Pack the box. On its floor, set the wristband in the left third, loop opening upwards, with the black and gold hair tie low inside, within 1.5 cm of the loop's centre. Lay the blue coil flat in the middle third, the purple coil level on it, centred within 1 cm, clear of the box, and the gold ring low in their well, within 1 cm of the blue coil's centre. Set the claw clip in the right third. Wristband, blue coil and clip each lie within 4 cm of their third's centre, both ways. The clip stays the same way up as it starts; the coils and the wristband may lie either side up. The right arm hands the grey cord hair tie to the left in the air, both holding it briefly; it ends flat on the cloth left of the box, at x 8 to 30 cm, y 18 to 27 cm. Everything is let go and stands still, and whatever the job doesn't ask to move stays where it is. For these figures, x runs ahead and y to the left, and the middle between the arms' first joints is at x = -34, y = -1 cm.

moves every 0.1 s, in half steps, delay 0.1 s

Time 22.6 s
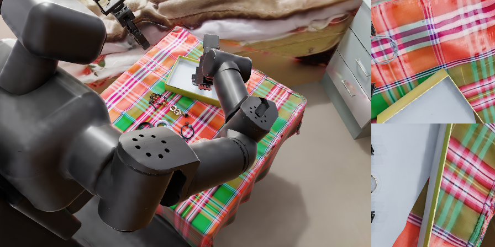C560 R518747439507588548599500486030e526658336 L461724465542590489547468418016e376640434

hold
hold
R500482500
R499464498
R488450483502488499535
R476446466504478501535
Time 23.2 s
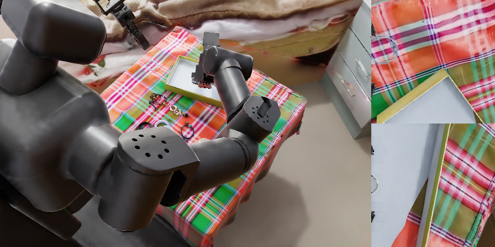C560 R517743438506588548599500487033e528657334 L461724465542590489547468418016e376640434

R462464450504476501528
R453482444504476501512
R449496437503476501500
R469498458503486501500
R469500458503486501500
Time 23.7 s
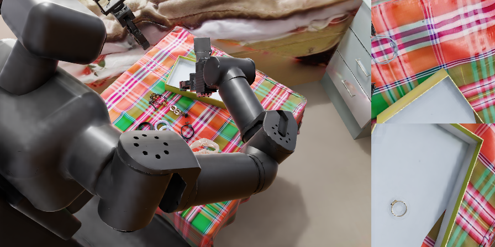C560 R509737426497586551600501506065e537656323 L461724465542590489547468418016e376640434

R461500448503480501500
R453502436503478501500
R467500459502486499500e505512466
R467500459501486502500e504512467
R460498450503482503500
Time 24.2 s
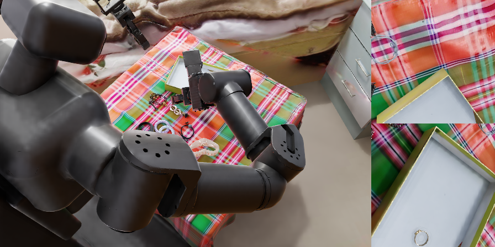C560 R501737415489585552598500520065e540657314 L461724465542590489547468418016e376640434

R455502437503478501500
R466502457500486500500
R467502459503486501500
R464504449504482501500
R457510436501478502500
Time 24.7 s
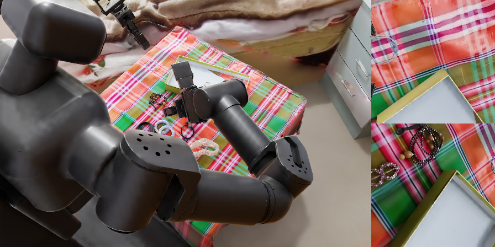C560 R492737404481583552594500534065e542657306 L461724465542590489547468418016e376640434

R464504457501484502500
R474504467503490501500e500506475
R476506468503490501500e498508475
R476508466501490502500
R481504475500492500500
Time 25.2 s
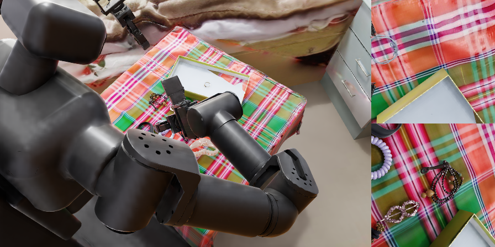C560 R485738394474582550589500546065e543657299 L461724465542590489547468418016e376640434

R484506478500492500500
R487504481500494500500
R492504484
R491502486501496502500
R494504487
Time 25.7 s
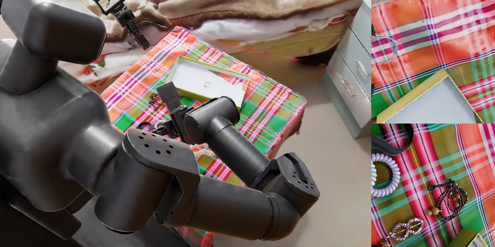C560 R482739390471582549586500550065e544657297 L461724465542590489547468418016e376640434

R493504486500496500500
R492502488
R496502493
hold
hold
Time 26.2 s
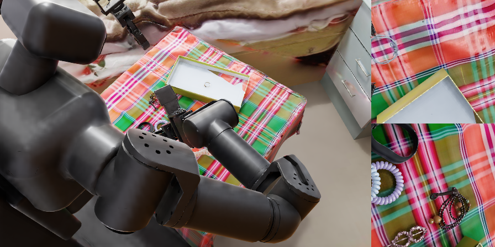C560 R480740388470582549585500552065e544656296 L461724465542590489547468418016e376640434

hold
R499518498500490500500
R499536496500480500500
R501540496498486501500
R499532498
R498522501
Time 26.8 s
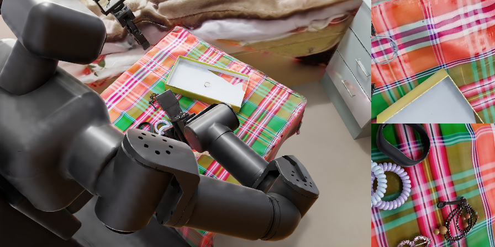C560 R481746387466582546580500560065e544657296 L461724465542590489547468418016e376640434

R497516499
R497508499500500500474
R498502501500500500474
R498500501500500500479
R498500501500500500486
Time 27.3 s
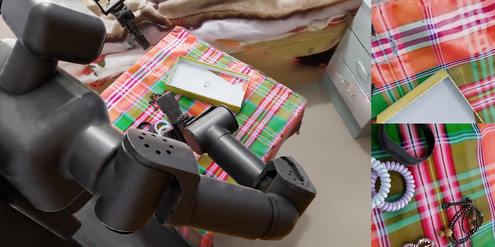C560 R480748387466582546580500560054e543657297 L461724465542590489547468418016e376640434

R500500500500500500486
R500500500500500500486
R500492500
R500484500
R501468502
R503458503
R502448506
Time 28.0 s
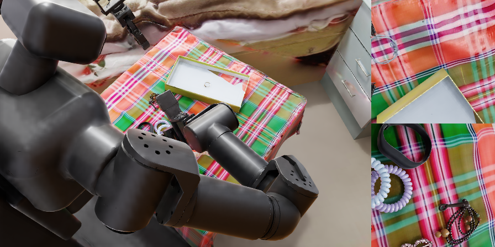C560 R480745387465582545580501560054e544656296 L461724465542590489547468418016e376640434

R502446506
R502466506
R504486505e498504494
R504498501e496506493
hold
